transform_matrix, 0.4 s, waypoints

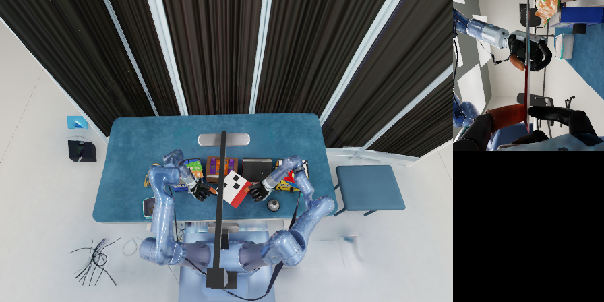R 303 -96 190, -11 99 0, 1 0 -100, 0, tips 5 105 98, -7 111 128, -13 79 74, -29 84 66, -47 88 59. L 297 47 188, -27 -96 2, -1 -1 -100, 23, tips -2 102 111, 15 126 134, 23 76 91, 36 81 75, 55 88 71. Camera -86 -26 1383, 46 1 -89, -1 -100 -2
right matrix: 0.994 0.005 -0.106 0.303 0.106 0.004 0.994 -0.096 0.006 -1.000 0.004 0.190; gripper: 0.000; thumb: 0.005 0.105 0.098; index: -0.007 0.111 0.128; middle: -0.013 0.079 0.074; ring: -0.029 0.084 0.066; little: -0.047 0.088 0.059
left matrix: -0.962 -0.013 -0.271 0.297 0.272 -0.014 -0.962 0.047 0.009 -1.000 0.017 0.188; gripper: 0.023; thumb: -0.002 0.102 0.111; index: 0.015 0.126 0.134; middle: 0.023 0.076 0.091; ring: 0.036 0.081 0.075; little: 0.055 0.088 0.071

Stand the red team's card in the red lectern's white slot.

right matrix: 0.948 0.004 0.318 0.293 -0.318 -0.025 0.948 -0.040 0.012 -1.000 -0.022 0.164; thumb: 0.005 0.105 0.099
left matrix: -0.965 -0.015 -0.262 0.259 0.262 -0.011 -0.965 0.180 0.011 -1.000 0.014 0.209; gripper: 0.030; thumb: -0.002 0.103 0.110; index: 0.014 0.126 0.134
